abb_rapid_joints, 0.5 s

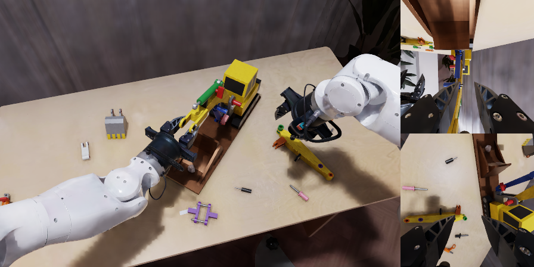R joints -32 -23 26 -102 -14 1 69, 468 -259 160, 29 17 -94, 79 51 34, 54. L joints 14 -53 32 -90 101 31 -13, 536 -16 160, 69 -71 -15, 71 70 -1, 29. Camera 84 62 819, 52 -12 -84, -23 -97 0
T_ROB_R: MoveAbsJ [-31.8,-23.4,26.1,-102.3,-13.5,1.0,68.9], vmax, fine, tool0;
T_ROB_R: g_MoveTo 54.4;
T_ROB_L: MoveAbsJ [13.5,-52.7,31.5,-89.6,101.0,31.3,-13.2], vmax, fine, tool0;
T_ROB_L: g_MoveTo 28.6;

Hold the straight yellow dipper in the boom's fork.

T_ROB_R: MoveAbsJ [-28.1,-28.2,22.8,-93.8,-19.5,-21.9,74.0], vmax, fine, tool0;
T_ROB_R: g_MoveTo 55.5;
T_ROB_L: g_MoveTo 29.0;
